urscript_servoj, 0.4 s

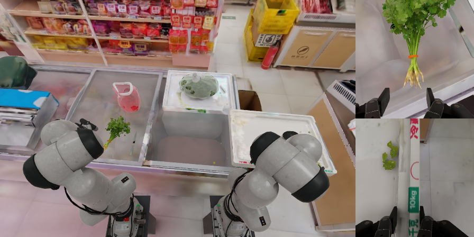R joints -75 -9 21 -161 -42 161 79, 223 -646 161, -10 -33 -94, -99 11 6, 37. L joints 43 -1 -7 -149 -30 151 91, 385 550 169, 23 -13 -97, -50 -87 0, 61. Camera -151 -2 1255, 55 1 -83, 0 -100 -1
servoj([-1.3109, -0.1590, 0.3589, -2.8172, -0.7256, 2.8105, 1.3845]) # right
rq_move(150) # right
servoj([0.7590, -0.0208, -0.1286, -2.6068, -0.5187, 2.6409, 1.5966]) # left
rq_move(79) # left

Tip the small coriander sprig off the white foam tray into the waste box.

servoj([-1.2516, -0.2192, 0.4088, -2.9030, -0.7054, 2.8277, 1.4793]) # right
rq_move(255) # right
